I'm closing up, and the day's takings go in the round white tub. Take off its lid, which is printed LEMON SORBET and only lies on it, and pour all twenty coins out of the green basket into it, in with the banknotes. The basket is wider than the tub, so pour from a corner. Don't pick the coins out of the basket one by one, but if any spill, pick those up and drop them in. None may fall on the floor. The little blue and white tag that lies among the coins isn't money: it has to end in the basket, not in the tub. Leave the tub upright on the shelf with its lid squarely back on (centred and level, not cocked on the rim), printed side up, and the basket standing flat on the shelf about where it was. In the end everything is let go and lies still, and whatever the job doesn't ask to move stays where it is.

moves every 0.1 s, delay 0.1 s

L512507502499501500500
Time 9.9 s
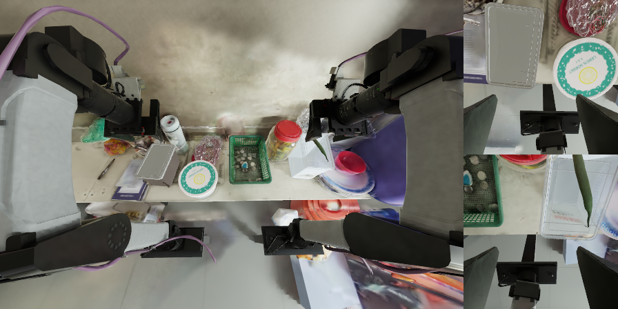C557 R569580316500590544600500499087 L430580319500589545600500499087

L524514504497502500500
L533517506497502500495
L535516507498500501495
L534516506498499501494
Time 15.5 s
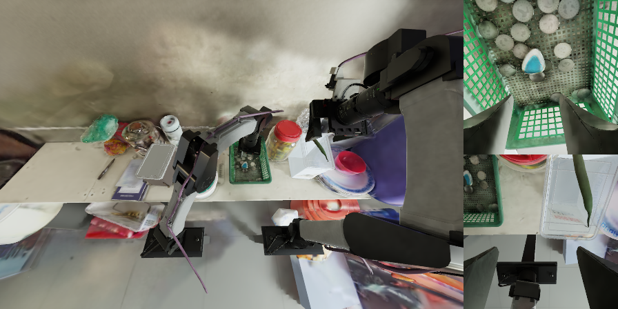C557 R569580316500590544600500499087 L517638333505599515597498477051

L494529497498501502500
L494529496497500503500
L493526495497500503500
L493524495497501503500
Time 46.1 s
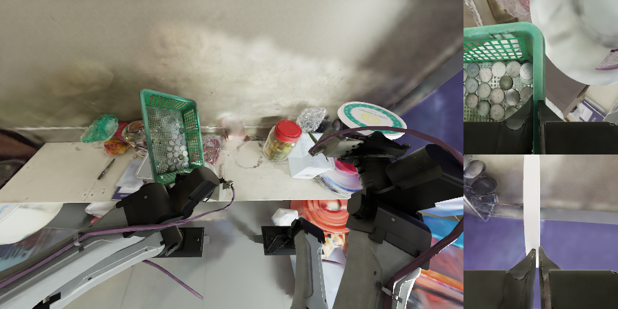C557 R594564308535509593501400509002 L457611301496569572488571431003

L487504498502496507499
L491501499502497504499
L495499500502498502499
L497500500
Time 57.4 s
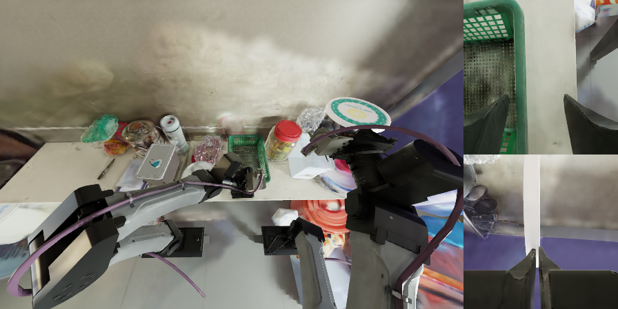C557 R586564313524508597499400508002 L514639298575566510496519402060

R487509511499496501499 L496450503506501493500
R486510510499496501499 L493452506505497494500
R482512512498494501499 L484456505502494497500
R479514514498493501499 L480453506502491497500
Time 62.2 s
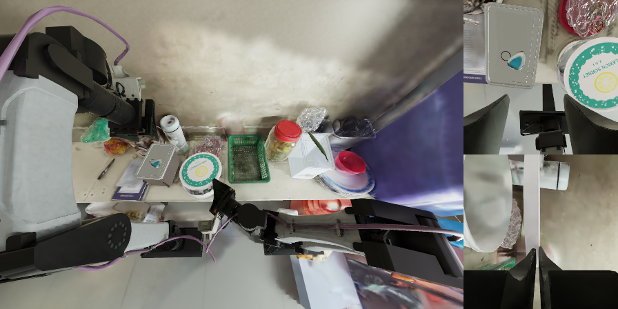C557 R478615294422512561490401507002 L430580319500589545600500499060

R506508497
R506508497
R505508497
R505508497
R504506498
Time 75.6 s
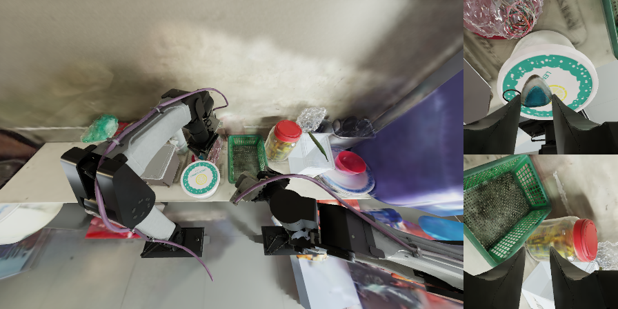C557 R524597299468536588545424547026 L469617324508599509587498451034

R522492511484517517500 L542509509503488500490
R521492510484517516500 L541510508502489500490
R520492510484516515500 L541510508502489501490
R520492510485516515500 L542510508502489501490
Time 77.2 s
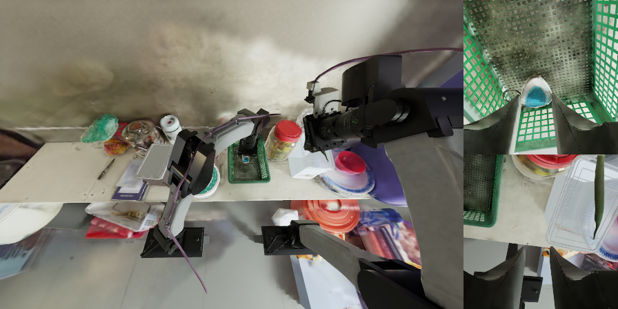C557 R561584313502583556598487516026 L516640332507599516597497476034

R513493508493511509500 L500533493497499504490
R512495507494510507500 L498525492498500504490
R512496507495510506500 L497521492499500503490
R510497505495508506500 L497519492499500503490
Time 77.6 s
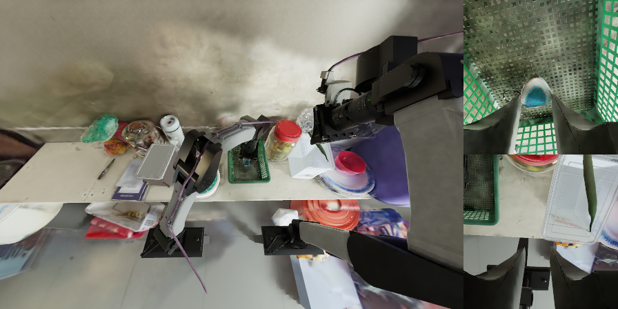C557 R566581315501588548600495507026 L517647332506599514597497477034

R509498505496508505500 L496518492498500504490
R506500503497506504500 L497515493499500503490
R504501501499504503500 L497517493499500503490
R503501500500503502500 L496519493499500503490
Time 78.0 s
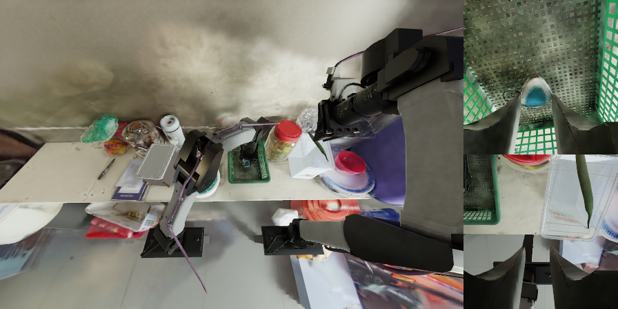C557 R568580316500589545600499502026 L518649332506599514597497477034

R502501500 L496519492498500504490
R502501500 L495518492498500504490
R502501500 L496517492498500504490
R502501500 L496515492499500503515
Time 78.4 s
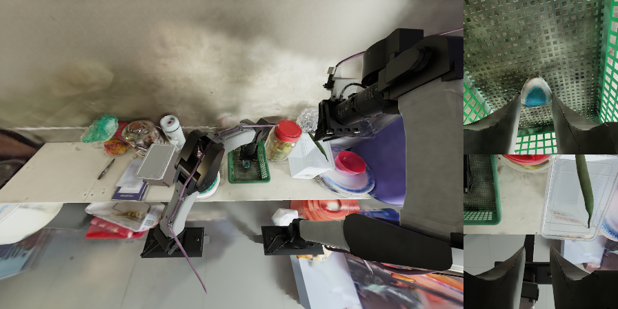C557 R568580316500590545600500501026 L518651332506599514597497477034

L496514493499500503515
L495513492499500503511
L496511492499501503500
L496511492499501503500
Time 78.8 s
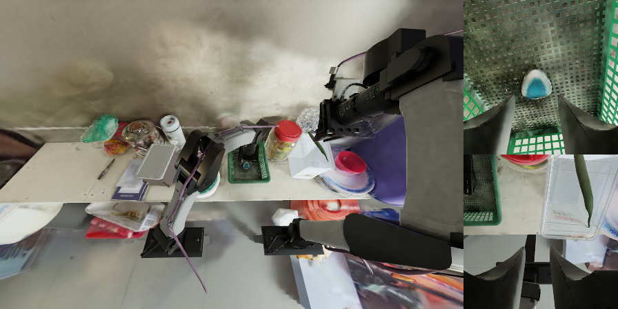C557 R569580316500589545600500499026 L517652332506599514597497477047

L497507494
L498504497
L499502500
hold
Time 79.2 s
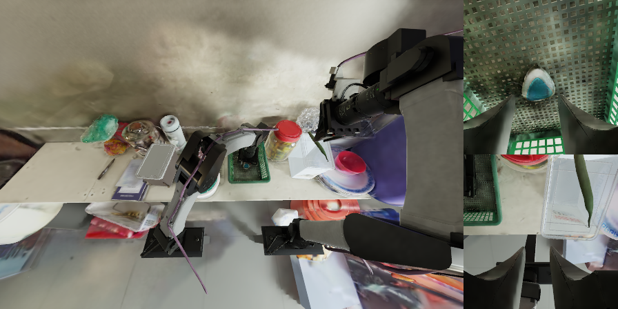C557 R569580316500589545600501499026 L517655330504599513597499477047

hold
L500488500
L500475500
L501453501
L507432507503500497500
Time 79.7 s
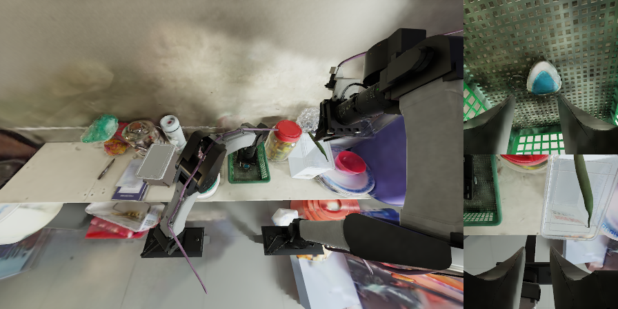C557 R569580316500589545600500499026 L514653328500600510597502476047

L511420512506500495500
L510417511506500494500
L508418509506500495500
L508423508505500495500
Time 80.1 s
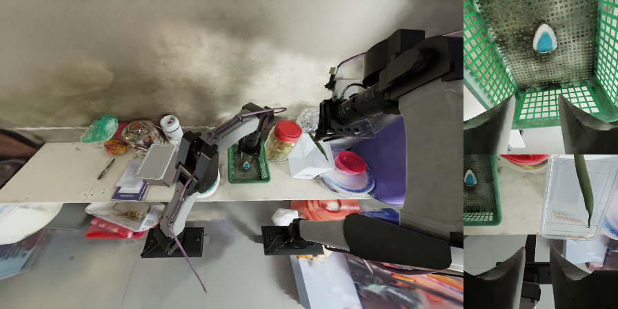C557 R569580316500590545600501499026 L515630328500600510597502477047

L507455508504500496500
L507483507502500498500
L503497503
L501499501
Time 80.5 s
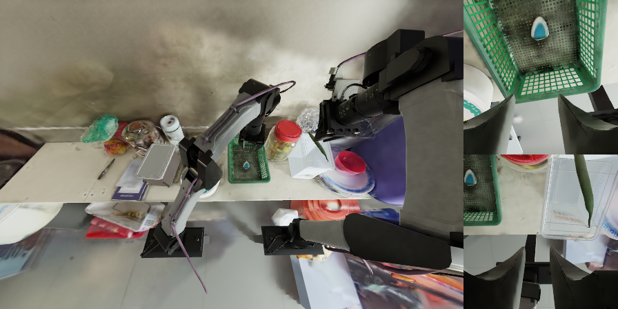C557 R569580316500590544600501499026 L516615330504599514597499477047

L502496501
L501494501
L501495501
L501497500
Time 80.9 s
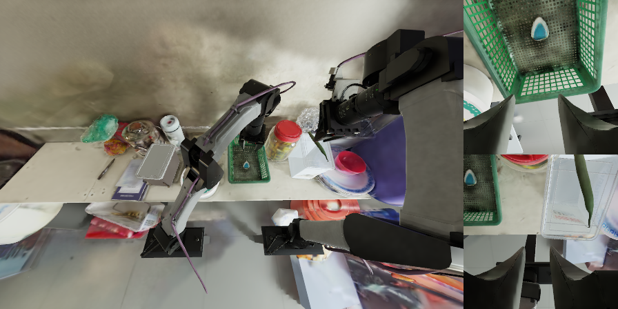C557 R569580316500590544600501499026 L517615330504599514597499477047

L501497500
L501497500
L501498500
L501498500
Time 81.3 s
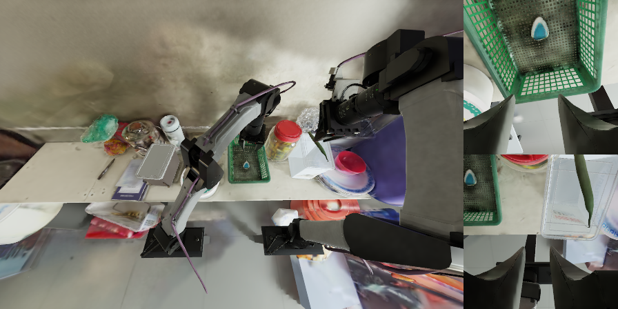C557 R569580316500590544600501499026 L517615330504599514597499477047

L501498500
L501498500
L501498500
L500498501
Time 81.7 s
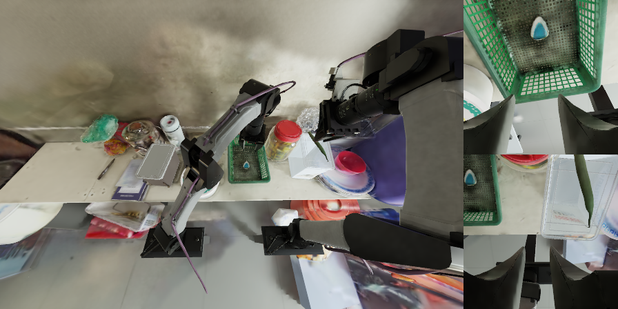C557 R569580316500590544600501499026 L517615330504599514597499477047

L500498501
L500498501
L500498501
L500498501
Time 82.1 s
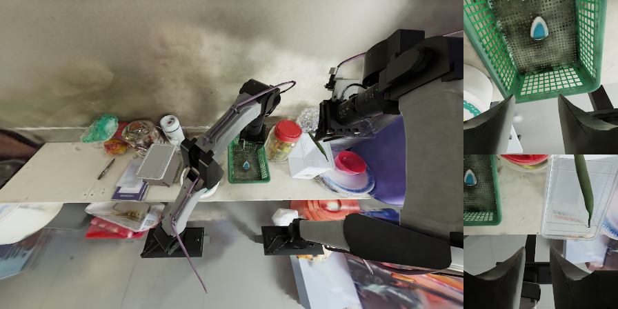C557 R569580316500590544600501499026 L517615330504599514597499477047

L500498501
L500498501
L500498501
done
